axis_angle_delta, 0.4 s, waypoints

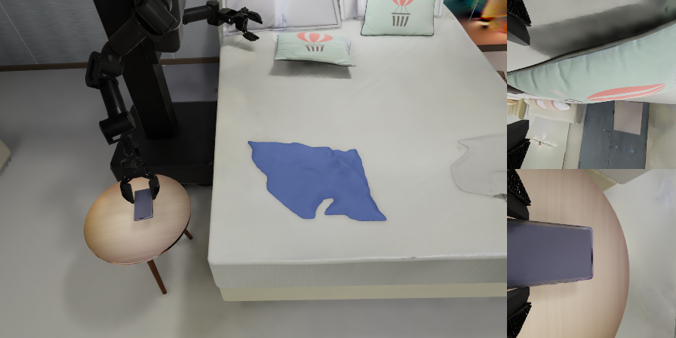R -112 -682 -51, 13 -63 -77, -98 -20 -1, 76. L 403 346 136, 84 -50 -21, 23 -1 97, 82. Camera 400 -1508 1110, -3 65 -76, 100 0 -5

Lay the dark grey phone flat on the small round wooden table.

right position: -1.4 0.2 -1.0; rotation: -0.05 0.34 -0.94 1.5; gripper: 3.5
left position: 0.0 0.0 0.0; rotation: 0.80 0.20 0.57 0.1
